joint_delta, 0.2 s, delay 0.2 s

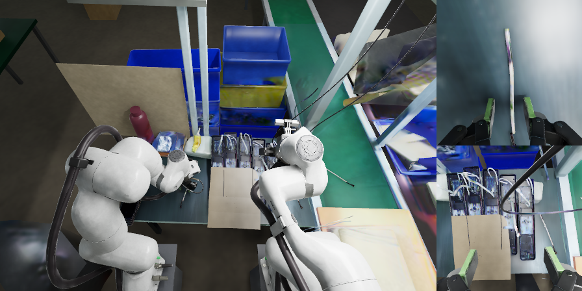R joints 5 -63 7 -160 2 126 13, 347 -250 396, 49 0 -87, -2 -100 -1, 85. L joints -10 11 -12 -157 10 167 -13, 355 151 6, -1 0 -100, -27 -96 0, 38. Camera -140 -10 1197, 54 -1 -84, 0 -100 1

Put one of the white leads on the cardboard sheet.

R500500500500500500500501 L483521517503522521479500
